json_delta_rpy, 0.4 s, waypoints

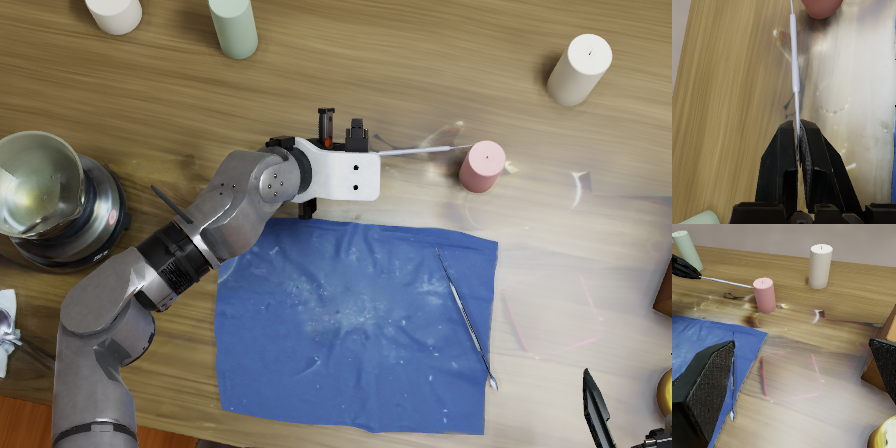R 229 -275 181, 88 38 -29, 38 -92 -6, 82. L 413 25 85, 51 -48 -71, -86 -19 -48, 2. Camera 117 -16 973, 24 5 -97, 21 -98 0

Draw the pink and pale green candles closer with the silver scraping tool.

{"right": {"position": {"x": 0.1, "y": 0.1, "z": 0.3}, "rotation": {"roll": 0.0, "pitch": -0.1, "yaw": 0.0}}, "left": {"position": {"x": -14.4, "y": 9.5, "z": 6.2}, "rotation": {"roll": -0.6, "pitch": 0.4, "yaw": 3.5}, "grip": 0.00}}
